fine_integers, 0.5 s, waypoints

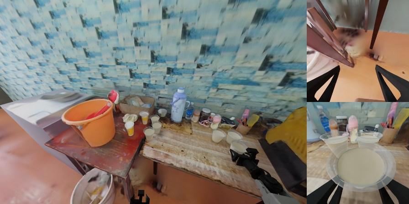R 516 -541 47, 95 -18 -24, -19 -98 0, 69. L 376 162 -301, 79 10 -61, 1 -99 -14, 90. Base. Camera 148 60 657, 88 0 -48, 0 -100 0
51593,-54138,4655,23796,-2231,18556,6880,37575,16172,-30112,-27054,714,-13174,8955,0,0,0

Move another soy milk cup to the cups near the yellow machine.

51793,-54338,4855,23708,-2244,18582,6528,37574,16171,-30113,-27028,712,-13223,8955,-1,-1,10
